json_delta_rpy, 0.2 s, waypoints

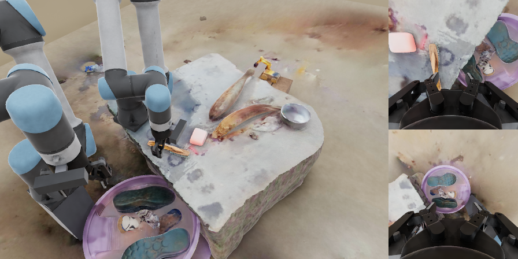R 322 -234 312, -2 0 -100, -68 -74 1, 85. L 301 94 110, -8 5 -100, 17 -98 -6, 64. Camera 727 -357 876, -36 57 -73, 85 53 0

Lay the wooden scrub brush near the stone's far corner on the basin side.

{"left": {"position": {"x": -30.6, "y": 68.6, "z": -25.1}, "rotation": {"roll": -2.6, "pitch": -3.3, "yaw": 2.6}, "grip": 0.72}}
